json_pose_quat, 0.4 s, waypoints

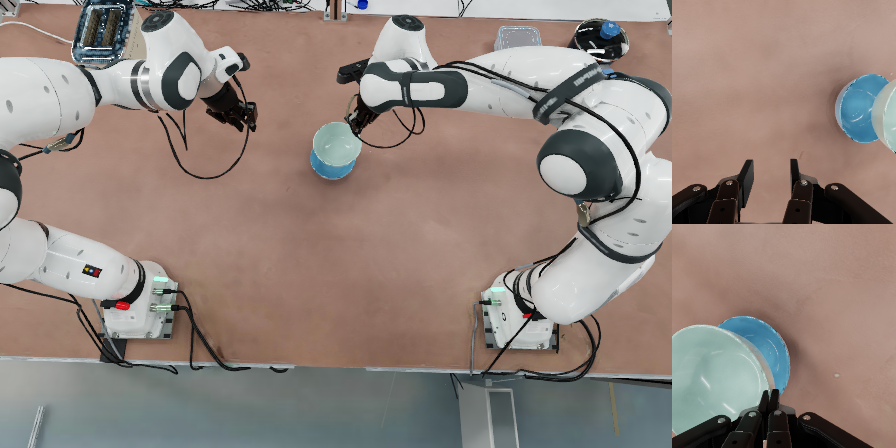R 434 -65 147, -16 24 -96, 58 -77 -28, 4. L 405 233 201, -4 -29 -96, -15 -94 29, 36. Camera -155 -12 1124, 30 0 -95, 3 -100 1
{"right": {"position": [0.434, -0.065, 0.147], "rotation": [0.138, -0.939, -0.313, 0.037], "gripper": 0.004}, "left": {"position": [0.405, 0.233, 0.201], "rotation": [0.146, 0.986, -0.079, -0.008], "gripper": 0.036}}

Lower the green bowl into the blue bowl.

{"right": {"position": [0.436, -0.055, 0.134], "rotation": [0.143, -0.939, -0.311, 0.045], "gripper": 0.000}}
